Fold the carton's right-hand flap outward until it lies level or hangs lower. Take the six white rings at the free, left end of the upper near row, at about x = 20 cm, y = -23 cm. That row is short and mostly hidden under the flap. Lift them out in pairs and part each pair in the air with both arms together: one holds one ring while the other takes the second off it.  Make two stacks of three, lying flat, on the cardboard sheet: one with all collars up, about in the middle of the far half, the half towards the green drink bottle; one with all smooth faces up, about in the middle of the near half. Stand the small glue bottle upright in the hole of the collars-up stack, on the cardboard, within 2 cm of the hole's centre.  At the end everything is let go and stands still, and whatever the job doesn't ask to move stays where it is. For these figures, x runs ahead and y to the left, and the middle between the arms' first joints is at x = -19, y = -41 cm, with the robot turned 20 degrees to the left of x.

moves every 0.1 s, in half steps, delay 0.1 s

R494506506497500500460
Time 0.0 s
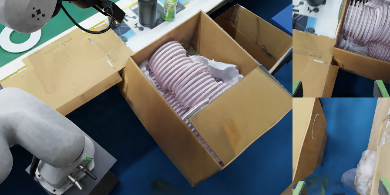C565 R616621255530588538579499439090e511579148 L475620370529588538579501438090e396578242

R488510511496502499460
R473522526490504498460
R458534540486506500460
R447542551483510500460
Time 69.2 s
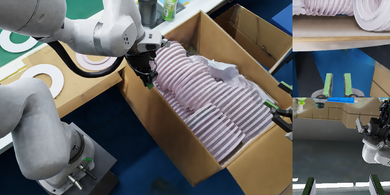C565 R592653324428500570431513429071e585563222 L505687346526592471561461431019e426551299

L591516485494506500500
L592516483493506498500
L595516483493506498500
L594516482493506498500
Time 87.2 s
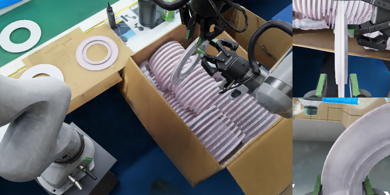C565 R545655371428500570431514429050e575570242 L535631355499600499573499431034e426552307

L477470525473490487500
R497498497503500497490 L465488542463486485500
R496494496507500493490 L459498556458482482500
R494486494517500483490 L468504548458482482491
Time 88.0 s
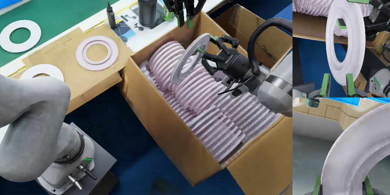C565 R545652371428500569434532432050e574569241 L528627364520590462579462452025e425553311

R488470484537502464490 L518534516462482489500
R483470483537502464490 L517534517462482489500
R483472483537502464490 L515536516462482489500
R482472481539502465490 L515538519463482491500
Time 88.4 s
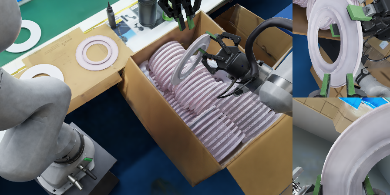C565 R543647368427500569443556440050e572566238 L530630364533576444578445472025e436553310

R481472483539502465490 L512542521465482492500
R481474483539504465490 L509546524463482494500
R478474483539504465490 L505550526462482492500
R476476481539504465490 L504550524461482491500
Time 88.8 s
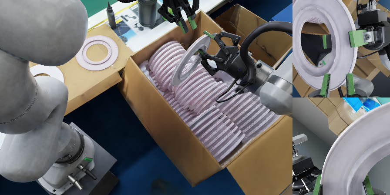C565 R541644366427501569456576453050e569563235 L533633365546558433575434494025e454556309

R476478478539502465490 L505548520458482491500
R476480478539502465490 L505544517456482489500
R476480478539502465490 L505540514456482489500
R476480478540504467490 L505540514455482488500
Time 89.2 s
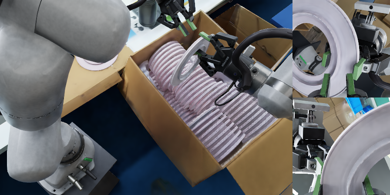C565 R538642363427501568472591469050e566561231 L534638368556538427569429516025e467562315

R476482478537504470490 L503536511458482488500
R481486483529504478490 L500530506468486492500
R483488486523502481490 L497528503470488495500
R486488488522502482490 L499520499472488494500
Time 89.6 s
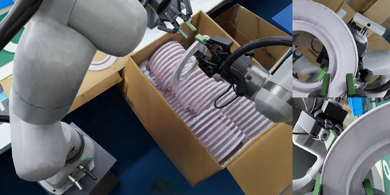C565 R535640360427501569487598484050e564559229 L536643370564521426562429534025e473569323

R486488491523502483490 L501518499469486494500
R487488493520504486490 L499518499473488495500
R487490493517504489490 L497518497472488497500
R489490494517504489490 L497516500472490497500
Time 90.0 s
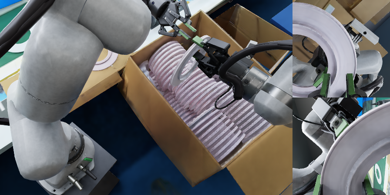C565 R533640358427501569497600494050e563558227 L537645371569508428555431546025e475572327

R490490496513502493490 L497512497476492498500
R493488498509502497490 L496510496482494501500
R494490503506502500490 L496506496486496505500
R496490504 L494502494489498505500
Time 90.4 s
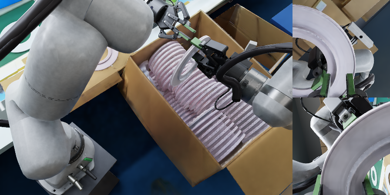C565 R533640357427501569500600498050e562557226 L537647371571502430552432551025e476574329

R496490504 L496500493489498505500
R496490504 L494502494491498506500
R497492503 L496502496493498504500
R499494501 L496500496494498503500
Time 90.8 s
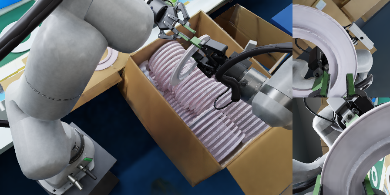C565 R532639357428500569500600499050e562557226 L537647371571501430553434553025e476575329

L497498497
L500496497
L501494499
L501494499
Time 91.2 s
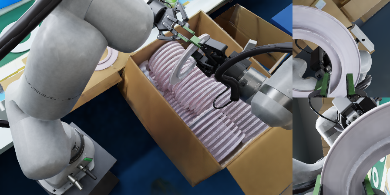C565 R532639357428500569499600500050e561557226 L536648371572500430554436555025e476575329

L501494499
L500494500
L500496500
hold
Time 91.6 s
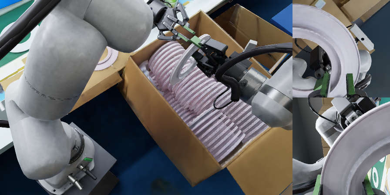C565 R532639357428500569499600500050e561557226 L536647371572500430554436555025e476574329

hold
hold
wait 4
L507502493
L516500485
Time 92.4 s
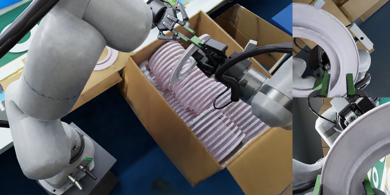C565 R532639357428500569499600500050e561557226 L536647371572500430553436555025e475574329

L530496471
L542494460
L542494457
L537494461
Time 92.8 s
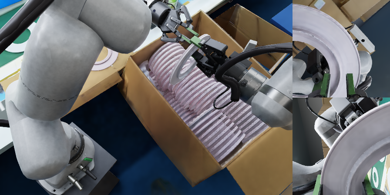C565 R532639357428500569499600500050e561557226 L540647367571500430554436555025e475573328

L526496472
L517498483
L510500493
L507500496
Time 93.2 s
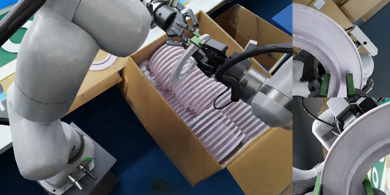C565 R532639357428500569499600500050e561557226 L543646363571500430554436555025e474571325

L507500496
L507500496
L507500496500500500475
L507500496500500500475
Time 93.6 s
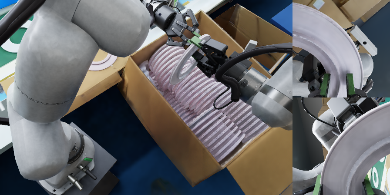C565 R532639357428500570499600500050e561557226 L544646363572500430554436555024e474571325

L506500494500500500476
R496502499 L504498496500500500492
R494502500 L504498496500500500492
R494500500 L503498494500500500492
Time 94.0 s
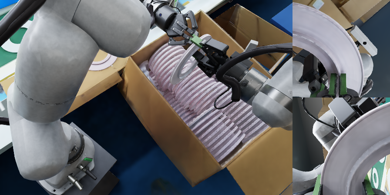C565 R533639357428500570499600500050e561557226 L544646363572500431553436555008e474571324

R494502500 L503498494
R494502500 L503498494
R494500500 L504498496
R494500500 L503498497
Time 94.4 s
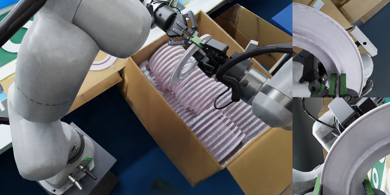C565 R533639357428500570499600500050e561557226 L544646363572500431553436555008e475570324

R494500500 L500498500
R494500500 L497498503
R494500500500500500514
R494500500500500500510
R494500500500500500510
L497498503
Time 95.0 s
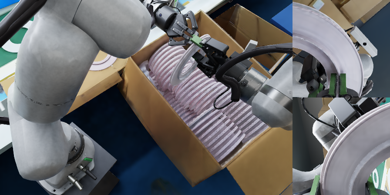C565 R531638357428499569499600500061e561557226 L544646363572500430554436555007e475570324

R510502502 L493498507
R518502502 L491498508
R518504502 L491498508
R516504502 L491498508
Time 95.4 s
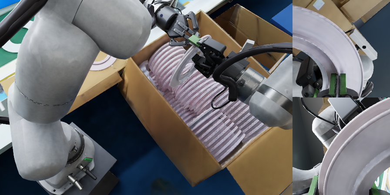C565 R531638357428499569499600500060e561557226 L544646363572500430553436555007e475570324

R511504500 L493498507
R506502500 L494498503
hold
L500498497
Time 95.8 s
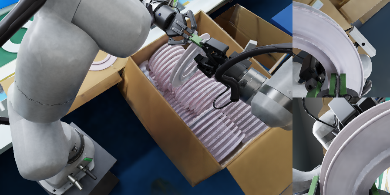C565 R532639357428499570499600500060e561557226 L544646364573500431553436556007e474570324

L493500504
L484500512
L476502521
L470504526
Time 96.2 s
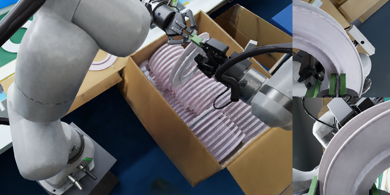C565 R532639357428499570499600500060e561557226 L543646365573499432552436556007e474570325

L476504521
L483506511503506503492
L490512504503508503493
L494516497504508504493
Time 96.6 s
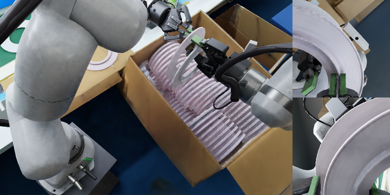C565 R532639357429500570499600500060e561557226 L540644368574498433550435557007e473570326

R499500499500498500460 L496516496503508506493
R499500499500498500460 L494518497503508506493
R499500499500498500460 L496516499501506504493
R499500499500498500460 L499514501
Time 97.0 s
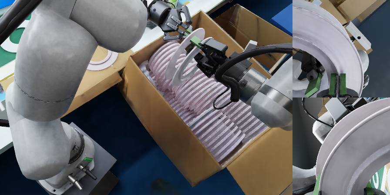C565 R532639357429500570499600500050e561557226 L540644367573499431552436556007e473571327

R499500499500498500460 L499512501
R499500499500498500460 L499508501
L499504501
hold
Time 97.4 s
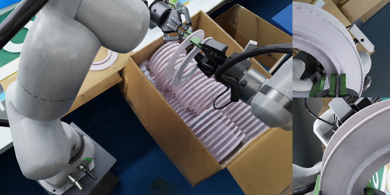C565 R532639357429500570499600500049e561557226 L539646368572500430554436555007e474572327

hold
hold
L491498506503500500493
L483500511506500500493
L460504522515502507493
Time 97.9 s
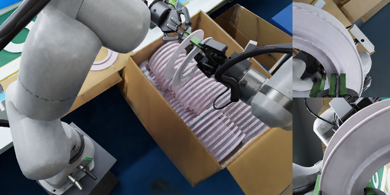C565 R532639357428500570499600500049e561557226 L539646368571501430555436555007e474572328

L440510533524504513493
L426514538534506520493
L421516542541506522493
L424514540545506523493
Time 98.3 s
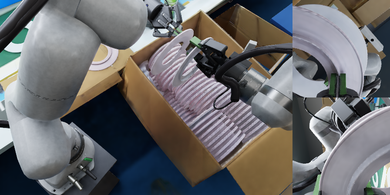C565 R532639357428500569499600500049e561557226 L528650373567516428563436544007e472571328

L426512535546506525493
L429510530546508525493
L430508528546508525493
L430508528545508523493
